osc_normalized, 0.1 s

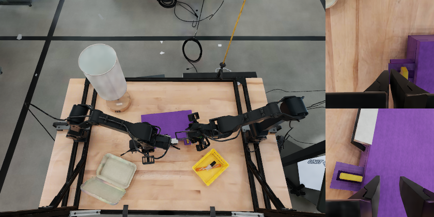R 5 -113 96, 23 54 -81, 87 27 42, 19. L -76 84 86, 0 0 -100, 100 9 0, 0. Camera -299 4 1055, 41 1 -91, 1 -100 -1

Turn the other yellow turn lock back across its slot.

[-0.025, -0.001, 0.001, -0.095, 0.037, 0.006, 0.53, -0.063, 0.040, 0.005, 0.000, 0.000, 0.000, 1.00]
